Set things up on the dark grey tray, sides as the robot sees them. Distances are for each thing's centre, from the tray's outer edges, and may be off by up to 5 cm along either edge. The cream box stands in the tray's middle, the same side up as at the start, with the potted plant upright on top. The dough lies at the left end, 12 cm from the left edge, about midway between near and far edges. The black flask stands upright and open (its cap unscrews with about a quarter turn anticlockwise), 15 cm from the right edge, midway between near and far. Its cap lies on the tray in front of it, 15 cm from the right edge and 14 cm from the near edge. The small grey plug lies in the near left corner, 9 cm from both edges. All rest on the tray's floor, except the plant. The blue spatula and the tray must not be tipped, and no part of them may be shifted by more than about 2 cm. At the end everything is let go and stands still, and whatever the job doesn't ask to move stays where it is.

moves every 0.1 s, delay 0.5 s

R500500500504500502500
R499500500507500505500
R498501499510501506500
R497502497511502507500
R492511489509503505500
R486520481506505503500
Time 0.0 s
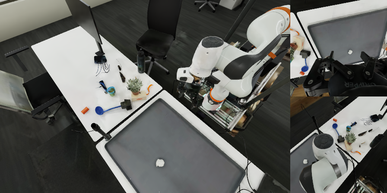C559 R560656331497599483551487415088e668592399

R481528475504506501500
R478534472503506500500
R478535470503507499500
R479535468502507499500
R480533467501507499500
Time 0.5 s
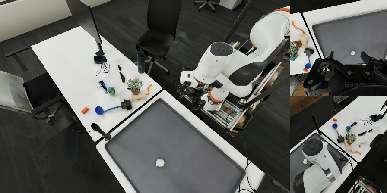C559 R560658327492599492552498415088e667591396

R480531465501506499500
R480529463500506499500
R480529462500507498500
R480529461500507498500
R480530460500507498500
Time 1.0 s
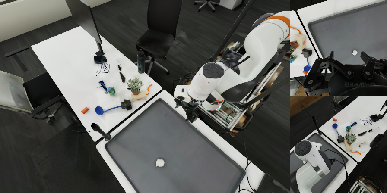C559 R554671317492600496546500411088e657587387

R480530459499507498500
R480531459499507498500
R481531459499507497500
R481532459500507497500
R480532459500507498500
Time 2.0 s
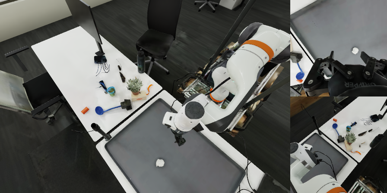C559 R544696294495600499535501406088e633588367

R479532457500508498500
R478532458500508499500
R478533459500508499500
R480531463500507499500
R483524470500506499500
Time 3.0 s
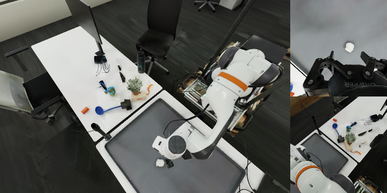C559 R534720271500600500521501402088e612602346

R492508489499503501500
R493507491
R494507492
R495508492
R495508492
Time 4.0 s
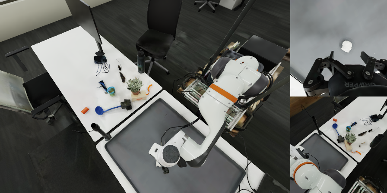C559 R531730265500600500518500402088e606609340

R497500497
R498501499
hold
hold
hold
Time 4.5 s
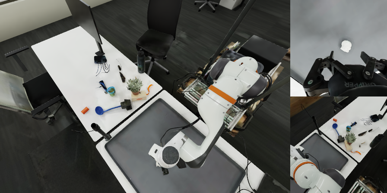C559 R530730264500600500517500401088e605610339

hold
hold
hold
hold
hold
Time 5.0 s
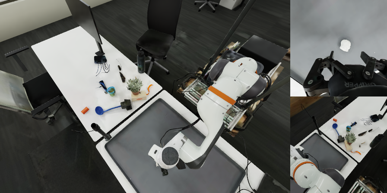C559 R529731263500600500516500401088e604611338

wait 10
R501503500
R502508499
R502518498
R503528497
R502535497
R500539497
R499537497
R498534497
R497528497
R497523497
R497516497
R497512496
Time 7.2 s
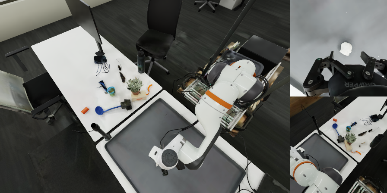C559 R531741263501600501517501401088e602614336

R496508496
R496505496
R496504496499501501460
R496504496499501501460
R497504496499501501460
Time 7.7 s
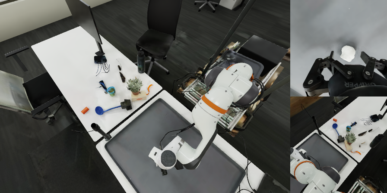C559 R531748263501600501517501401088e600618334

R497504497499501500460
R498504498500500500460
R498502498500500500460
R499501499500500500460
R500502500500500500461
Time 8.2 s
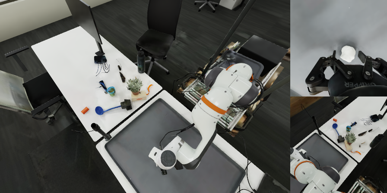C559 R531748263500600501516500401066e600618334

R500502500500500500461
R500501500500500500461
hold
hold
hold
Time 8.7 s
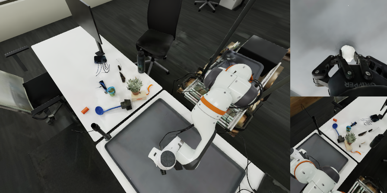C559 R530749262500600500516500401039e600619333

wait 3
R500497500
R500492500
R500481500
R500470500
R501467501
R504466503
R506471506
R508478507
R508483507
R508486507
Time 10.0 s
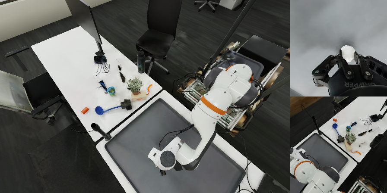C559 R528747261499600499516499401039e600618334

R508487507
R508487507
R507487506
R506490505
R505494505
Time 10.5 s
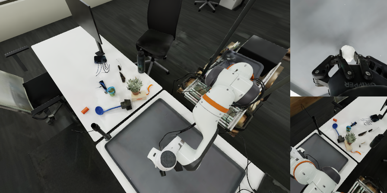C559 R528743260498600499516499401039e601616335

R505499504
R503502503
R501503501
R499502499
R498501498
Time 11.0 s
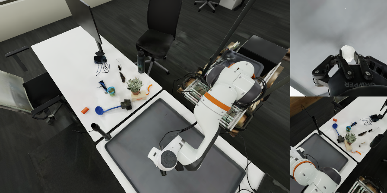C559 R529739262500600500516501401039e602615335

R498500497
R498500497
R498500497
R498500497
R498501498
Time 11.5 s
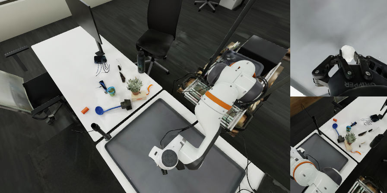C559 R531739263500600501516501401039e603614336

R499501498
hold
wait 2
R501496498
R502491497
R511485492500498500490
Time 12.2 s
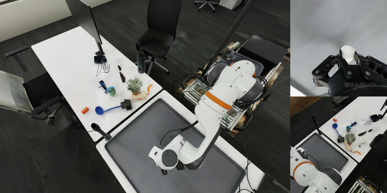C559 R530739262500600500516500401039e603613336

R520479487500496500490
R531478481500495499490
R540480479501494499490
R546485480502493499490
R548489481502493499490
R547492483502494499490
R546494484503494499490
R544496485503494500490
R543498485503493500490
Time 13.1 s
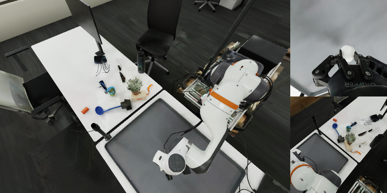C559 R538733253499600498522499403039e607612335

R542501485503493501490
R541502485503493501490
R540505485503494501490
R539507484502494501490
R538509483502493502490
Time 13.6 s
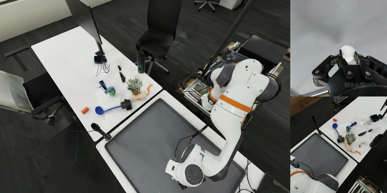C559 R555732243501600498531498405039e612610333

R537511481502493502490
R536513479502493502490
R536514477501493502490
R535514475501493502490
R534513473501493502490
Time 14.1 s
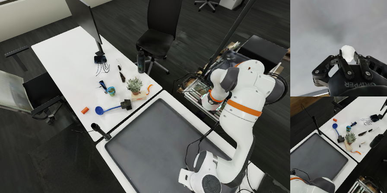C559 R571734235502600499539498408039e616610329

R532513472501494502490
R529513473500494502490
R520511477500496502490
R514514481500497502490
R509515484501497502490
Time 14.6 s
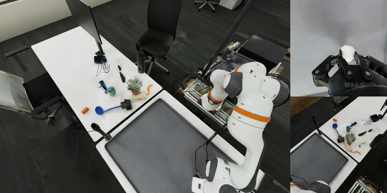C559 R587737228502600500548499412039e620612326

R507515486501498502490
R504513488
R502512490
R499512491
R498512493
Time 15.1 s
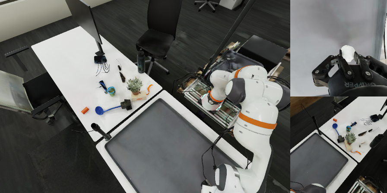C559 R597741222502600500553499415039e622615321

R497512493
R497511494
R497510494
R497510494
R497508494
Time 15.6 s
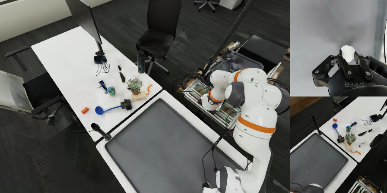C559 R599745220502600500554499416039e622617319

R497506494
R497504494500499503540
R497503494500499503540
R498503495500500502540
R499502496500500501540
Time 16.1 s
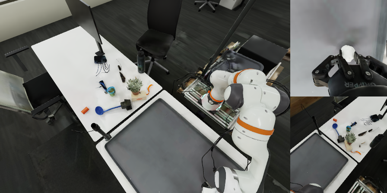C559 R599748220502600500554499416039e622619318

R500502498500500500532
R500501500500500500523
R500500501500500500514
R500500501500500500505
hold
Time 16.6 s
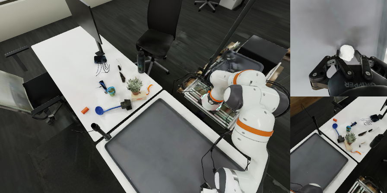C559 R598749219500600500555500416065e622620317

hold
hold
hold
hold
hold
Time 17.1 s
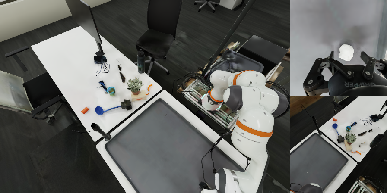C559 R598749218500600500555500416088e622620317

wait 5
R500492501
R500484501
R500471502
R500459503
R493459518501501500500
R487463532501501501500
R487474538
R485484547500501501500
R484489550500500502500
R482492553499500503500
R480493555498499503500
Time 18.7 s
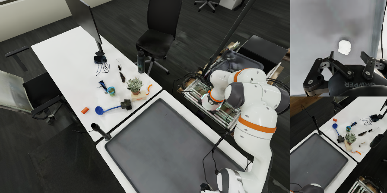C559 R596739218498600498554499416088e622616321

R479493556498499504500
R478493555498499504500
R478493555498499504500
R479494555498499504500
R479494554498499504500
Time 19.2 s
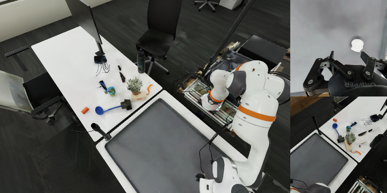C559 R588736232496600498550500414088e622608329

R479494554498498504500
R479494554498498504500
R479494553498498504500
R479494553498498504500
R479494553498498504500
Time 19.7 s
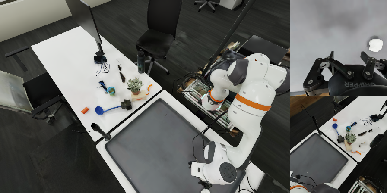C559 R579737248491600495549500413088e623602337

R479493552498498504500
R479493552498498504500
R479493552498498504500
R479493551498498504500
R479493551498498504500
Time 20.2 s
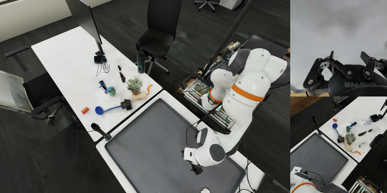C559 R571738265487599493548500412088e623597345

R479493551497499504500
R480493551497499505500
R480493551498499505500
R480493551498499505500
R480493550498500504500
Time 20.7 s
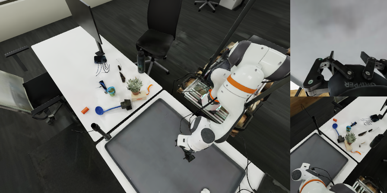C559 R562738282483598491547500412088e623594352

R480493550498501504500
R480493550498501505500
R480493549498501505500
R481492549498502505500
R480492550498503505500
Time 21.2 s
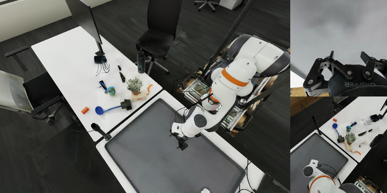C559 R554738298478597489546500411088e623593357

R480492549498503505500
R480491550498504505500
R480491550499504505500
R481491550499504505500
R481491550499504506500
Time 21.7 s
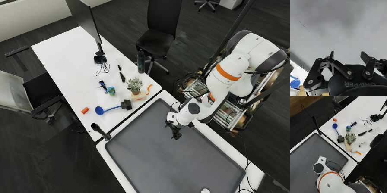C559 R546738315473595487541500409088e621592362

R481491550498505506500
R481491550499505506500
R480492550499505506500
R480493549499504506500
R480494548499504506500
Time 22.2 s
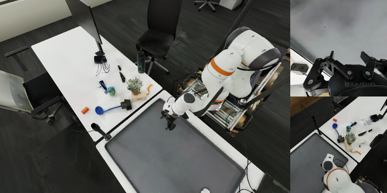C559 R538738332467593488534500406088e619592366

R480495549499505506500
R480496548498505506500
R480496547498505506500
R478496548499505506500
R475495549499505506500
